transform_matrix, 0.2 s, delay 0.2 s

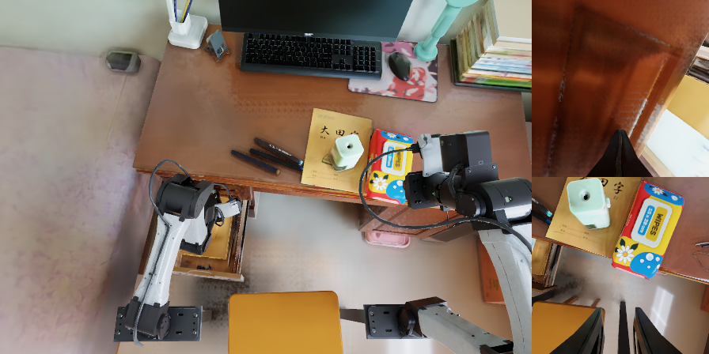R 276 -266 247, 42 7 -91, 14 -99 -1, 26. L 399 211 -208, 79 -13 -60, -61 -26 -75, 0. Camera 42 46 921, 35 -1 -94, -1 -100 0
right matrix: 0.897 0.141 0.419 0.276 0.125 -0.990 0.066 -0.266 0.424 -0.007 -0.905 0.247; gripper: 0.026
left matrix: 0.059 -0.609 0.791 0.399 -0.958 -0.258 -0.127 0.211 0.281 -0.750 -0.598 -0.208; gripper: 0.000

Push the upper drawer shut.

right matrix: 0.896 0.141 0.420 0.276 0.125 -0.990 0.066 -0.266 0.425 -0.007 -0.905 0.247; gripper: 0.025
left matrix: 0.067 -0.555 0.829 0.429 -0.956 -0.273 -0.106 0.214 0.285 -0.786 -0.549 -0.198
